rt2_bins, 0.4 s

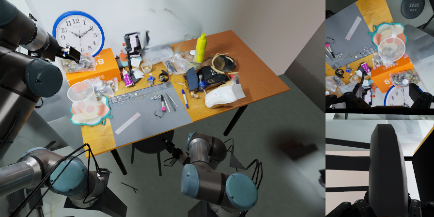R 445 -10 -400, 60 79 5, -3 -4 100, 62. L 367 364 432, 48 -1 -88, 2 100 0, 88. Camera -158 -27 927, 56 3 -83, 7 -100 2

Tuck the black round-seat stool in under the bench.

0 128 128 127 128 128 128 194 128 128 128 128 128 128 0
